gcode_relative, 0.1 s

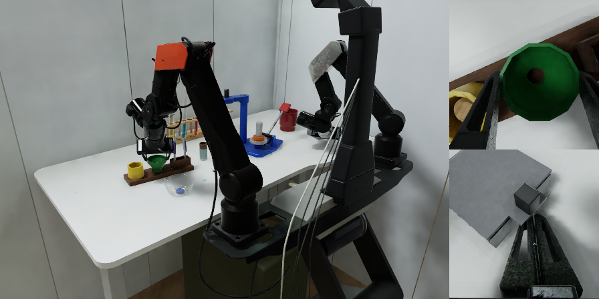R 270 -376 18, 40 -77 -50, -88 -47 1, 0. L 407 327 60, 52 -26 -82, -47 -88 -2, 60. Camera -496 756 501, 73 -57 -39, -61 -79 0

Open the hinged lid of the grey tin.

T1 G91 G1 X-1.1 Y-1.2 Z6.3
T2 G91 G1 X0.0 Y0.0 Z0.0 A0.0 B0.0 C0.0 S47.5
